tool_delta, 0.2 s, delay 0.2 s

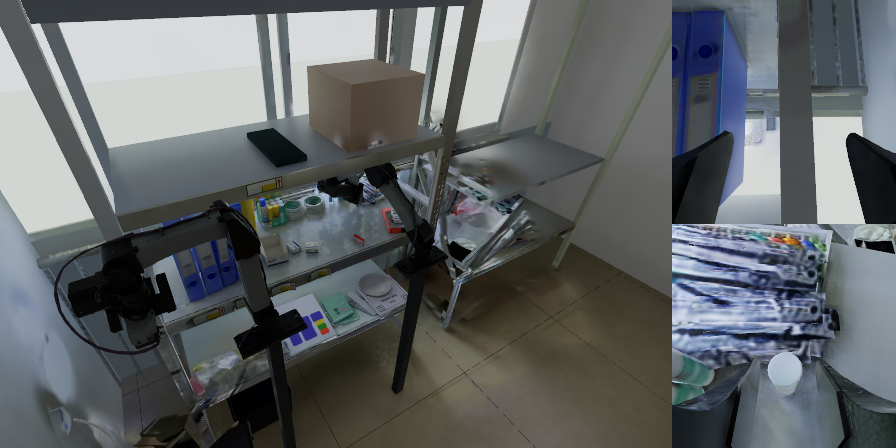R 112 853 1421, 67 35 65, 69 0 -72, 44. L -499 668 620, -27 87 40, -85 -2 -52, 87. Camera 901, 0 58 82, 100 0 0

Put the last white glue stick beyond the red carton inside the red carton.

R508498504501500502495 L500500500
